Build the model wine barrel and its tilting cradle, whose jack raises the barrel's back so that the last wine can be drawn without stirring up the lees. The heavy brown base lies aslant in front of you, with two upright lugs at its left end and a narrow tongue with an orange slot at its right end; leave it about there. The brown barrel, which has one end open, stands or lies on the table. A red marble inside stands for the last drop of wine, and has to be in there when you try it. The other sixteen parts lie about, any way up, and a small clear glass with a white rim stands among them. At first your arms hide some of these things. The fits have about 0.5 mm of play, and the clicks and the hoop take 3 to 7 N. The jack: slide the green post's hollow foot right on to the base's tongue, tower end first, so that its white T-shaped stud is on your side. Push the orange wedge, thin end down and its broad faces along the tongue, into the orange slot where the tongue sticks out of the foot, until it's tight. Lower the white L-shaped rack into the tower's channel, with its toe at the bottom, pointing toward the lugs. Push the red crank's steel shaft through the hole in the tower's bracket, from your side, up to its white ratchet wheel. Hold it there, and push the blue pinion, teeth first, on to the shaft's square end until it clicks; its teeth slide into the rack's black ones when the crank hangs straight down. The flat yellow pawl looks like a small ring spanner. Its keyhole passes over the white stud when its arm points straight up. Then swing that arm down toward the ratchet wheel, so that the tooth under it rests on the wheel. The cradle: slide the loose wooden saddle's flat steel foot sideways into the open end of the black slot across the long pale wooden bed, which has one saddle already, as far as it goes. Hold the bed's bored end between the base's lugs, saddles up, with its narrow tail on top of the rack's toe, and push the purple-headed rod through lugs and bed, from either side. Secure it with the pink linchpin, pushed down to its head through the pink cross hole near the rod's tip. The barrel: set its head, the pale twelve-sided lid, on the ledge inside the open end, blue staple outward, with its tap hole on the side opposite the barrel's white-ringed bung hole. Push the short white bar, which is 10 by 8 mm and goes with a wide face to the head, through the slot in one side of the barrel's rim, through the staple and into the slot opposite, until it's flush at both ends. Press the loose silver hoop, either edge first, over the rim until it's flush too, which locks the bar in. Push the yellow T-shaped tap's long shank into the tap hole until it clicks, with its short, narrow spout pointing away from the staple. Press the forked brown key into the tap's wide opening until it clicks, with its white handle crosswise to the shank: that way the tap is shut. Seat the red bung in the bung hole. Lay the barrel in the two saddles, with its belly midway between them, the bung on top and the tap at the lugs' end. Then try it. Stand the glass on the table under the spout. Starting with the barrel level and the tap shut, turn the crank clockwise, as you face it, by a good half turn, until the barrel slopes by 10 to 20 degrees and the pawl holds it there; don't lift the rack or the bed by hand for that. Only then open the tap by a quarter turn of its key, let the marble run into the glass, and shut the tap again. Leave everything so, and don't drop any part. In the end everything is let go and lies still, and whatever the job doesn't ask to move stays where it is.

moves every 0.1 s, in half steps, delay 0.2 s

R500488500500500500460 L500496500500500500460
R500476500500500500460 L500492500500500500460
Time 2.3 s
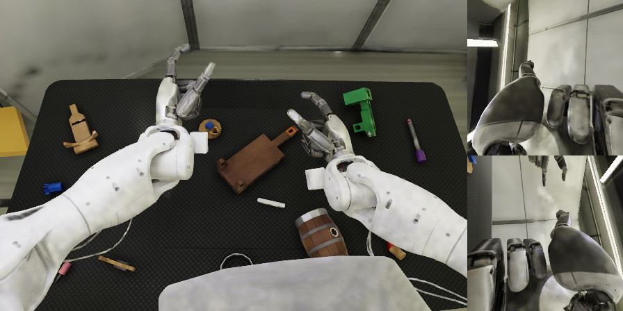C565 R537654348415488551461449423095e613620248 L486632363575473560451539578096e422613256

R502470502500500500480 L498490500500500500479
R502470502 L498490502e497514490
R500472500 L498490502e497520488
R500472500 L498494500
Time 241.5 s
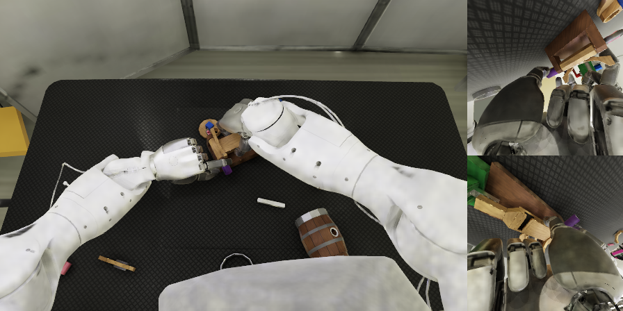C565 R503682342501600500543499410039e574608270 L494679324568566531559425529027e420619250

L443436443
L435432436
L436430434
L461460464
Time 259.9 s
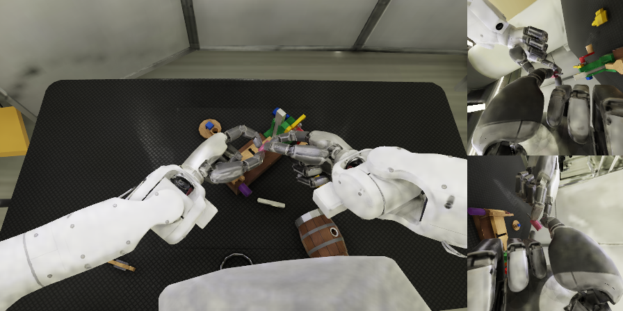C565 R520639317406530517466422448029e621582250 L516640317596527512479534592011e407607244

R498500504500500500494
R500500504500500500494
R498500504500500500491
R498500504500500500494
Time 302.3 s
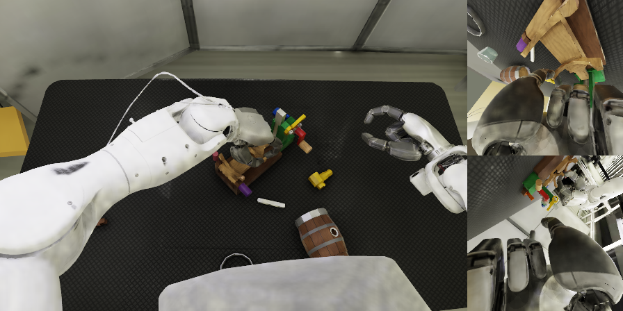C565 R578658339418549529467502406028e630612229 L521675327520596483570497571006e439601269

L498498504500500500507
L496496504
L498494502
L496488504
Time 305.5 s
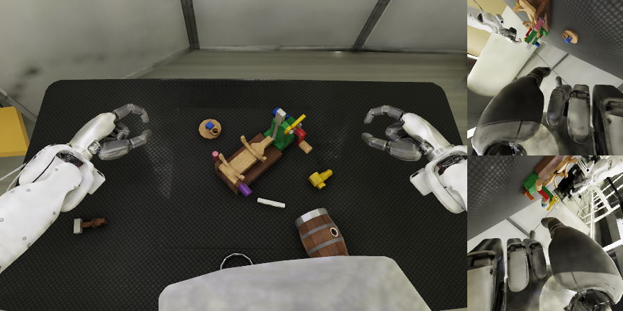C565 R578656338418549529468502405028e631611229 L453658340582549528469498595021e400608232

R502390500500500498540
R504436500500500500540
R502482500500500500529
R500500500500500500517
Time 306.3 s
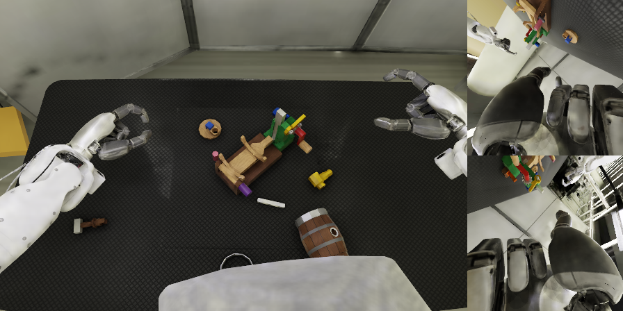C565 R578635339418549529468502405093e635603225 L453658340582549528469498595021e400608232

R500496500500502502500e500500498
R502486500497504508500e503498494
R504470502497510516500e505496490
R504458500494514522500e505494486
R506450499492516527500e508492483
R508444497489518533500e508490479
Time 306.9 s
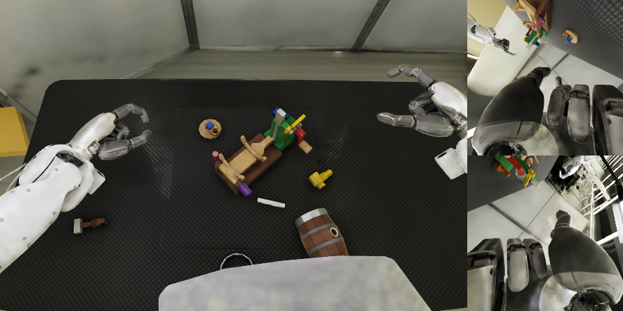C565 R578630339415543532463497407093e635603223 L453658340582549528469498595021e400608232

R509440493485520537500e510488477
R505442486481518536500e510484475
R502446482479516538500e510484475
R498452476474514540500e508482473
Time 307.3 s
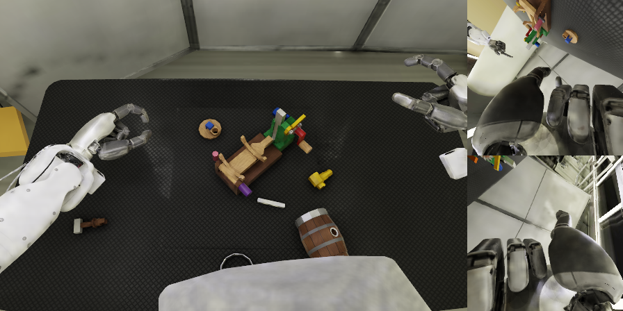C565 R579618337412524541454477414093e637600219 L453658340582549528469498595021e400608232

R492460471471512538500e508482473
R485466467471508536500e506480474
R479472462469504533500e506480476
R475478462469502529500e506482478
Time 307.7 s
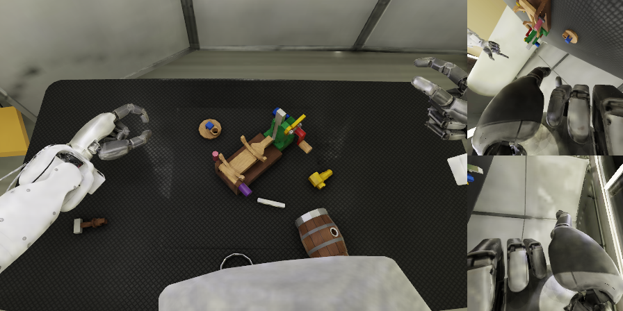C565 R578607332412506546458447426093e639597214 L453658340582549528469498595021e400608232

R473484462472500524500e504482482
R473488464474498520500e503484484
R477490468479498516500e503488486
R482494474485498511500e501492490
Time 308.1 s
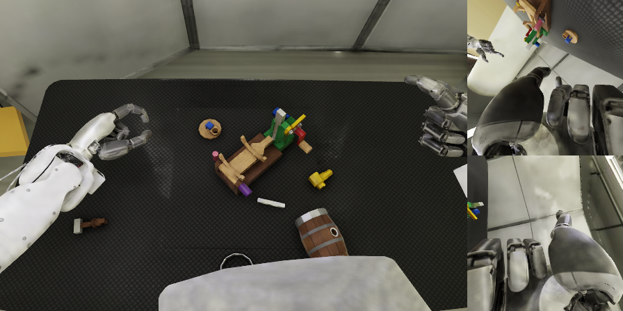C565 R572603324411498546471425441093e640593209 L453658340582549528469498595021e400608232

R489500485489500507500e501496494
R496502496e500498498
hold
hold
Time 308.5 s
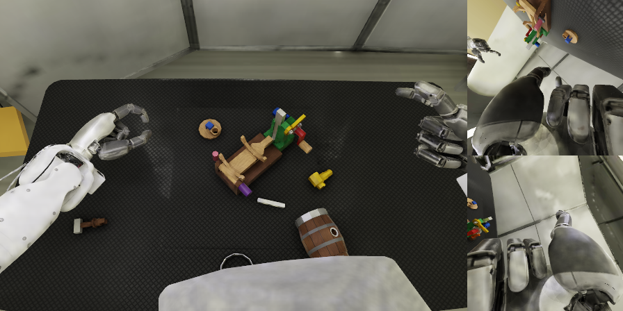C565 R569602319411496546477417449093e640591208 L453658340582549528469498595021e400608232

hold
hold
R498504498e500500500
R492512495496498504500e500504502
R485522493489498509500e499508506
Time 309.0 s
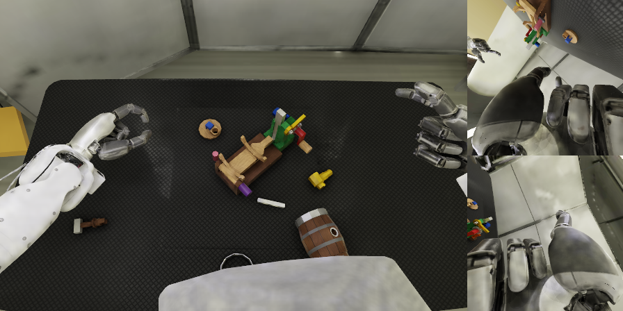C565 R569602319411496546477417449093e640591208 L453658340582549528469498595021e400608232

R475534490483496515500e497514508
R469544485476496520500e497520508
R464554479472496526500e497524508
R460562472467496527500e496528504
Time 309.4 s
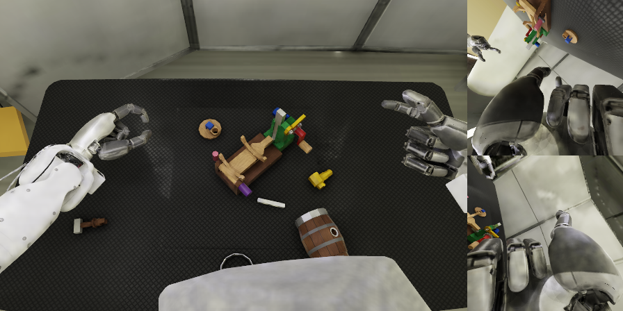C565 R565607318411494545484412455093e640593208 L453658340582549528469498595021e400608232

R461564468465496531500e496532502
R459566462461498535500e494536497
R460568456456500538500e493540491
R464568453454502540500e491542485
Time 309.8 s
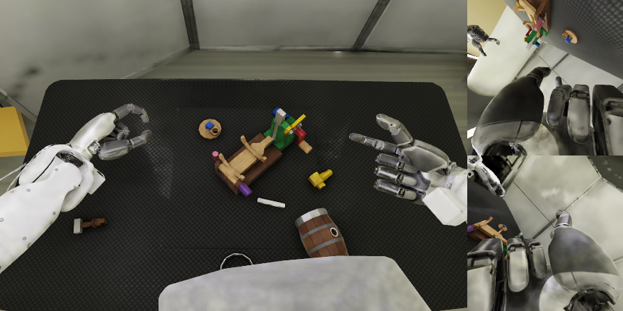C565 R556621311412484546508402481093e639600209 L453658340582549528469498595021e400608232

R468566449452504540500e490542477
R474564448450506540500e489542469
R481562446448508542500e489538463
R489560445448510542500e488534455
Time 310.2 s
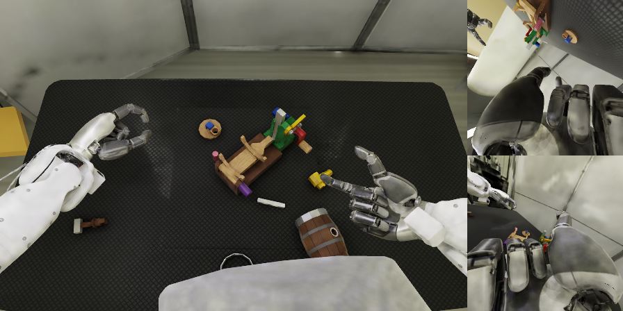C565 R550633302418477553533406510093e637607206 L453658340582549528469498595021e400608232

R495556445450514540500e486528449
R501552446451516538500e487520443
R509550447451518536500e487514441
R515546447453518534500e485506438
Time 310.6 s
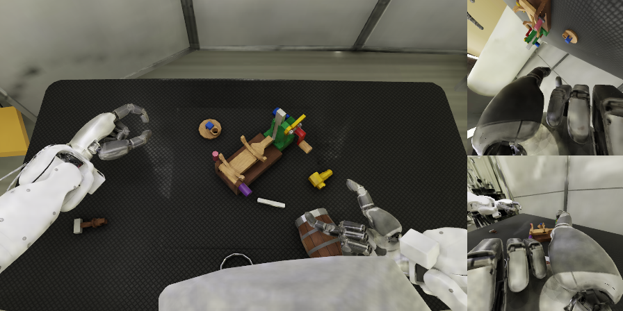C565 R547645291431476568561431538093e635614197 L453658340582549528469498595021e400608232

R518542449457520532500e485498438
R522540452459520529500e487492443
R526536454464520525500e487488447
R526532458468518521500e488484451
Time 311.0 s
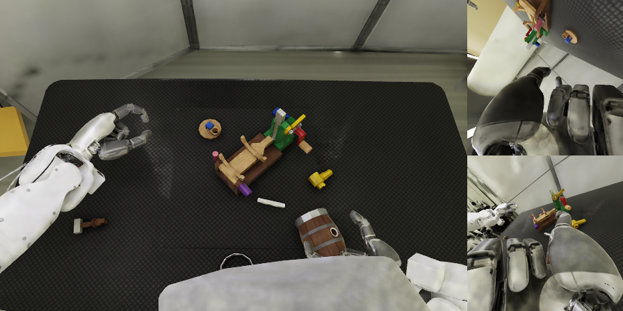C565 R550654280447487584581465546093e632616184 L453658340582549528469498595021e400608232

R525528462470516517500e490482459
R523522468475514516500e491482465
R518516474481512512500e492484471
R514512481487510507500e494488479
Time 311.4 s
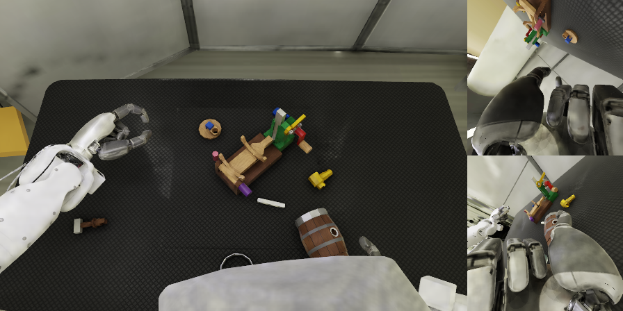C565 R556662271461502592592492539093e629612173 L453658340582549528469498595021e400608232

R509508489494506503500e497492490
R504504496e498498496
hold
hold
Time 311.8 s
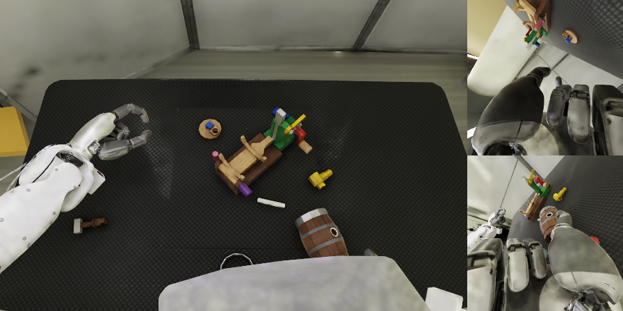C565 R559664267466508594594500534093e628610170 L453658340582549528469498595021e400608232

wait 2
R504518502e496512500
R508560503e484542501
R500586500e473562506
R492570499e477550508
R494528501e490524505
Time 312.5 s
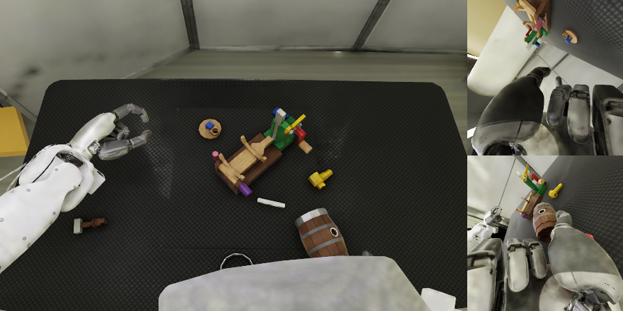C565 R560670267466508594594499534093e627614170 L453658340582549528469498595021e400608232

R498504502
hold
hold
hold
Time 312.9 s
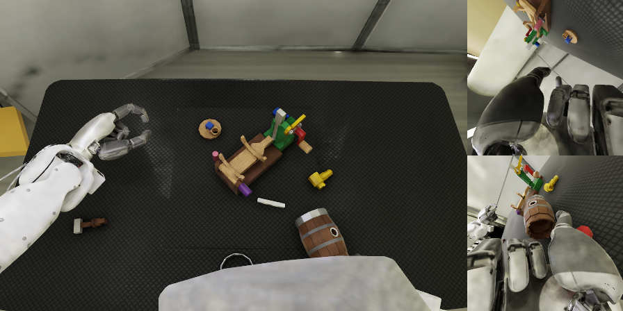C565 R559679267466508594594500534093e624620171 L453658340582549528469498595021e400608232

R497500512
R494502524
R496500518
R495500516e512502523
R492502523498498500500e511504529
R497500516
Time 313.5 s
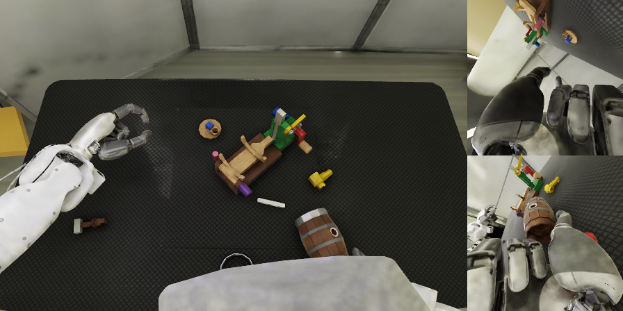C565 R557679270466508594594500534093e623623173 L453658340582549528469498595021e400608232

R497500512
R495502514
R495502514
R495502510e507500517
